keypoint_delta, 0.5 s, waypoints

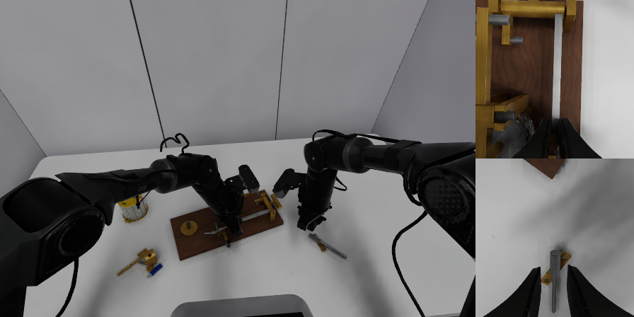R 169 566 376, 4 100 -3, 58 0 81, 19. L -12 579 393, 33 94 11, 36 -1 -93, 7. Camera 635, -1 69 73, 100 1 0

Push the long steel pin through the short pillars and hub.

R501505500503500494509499501 L500500500497500506503500494
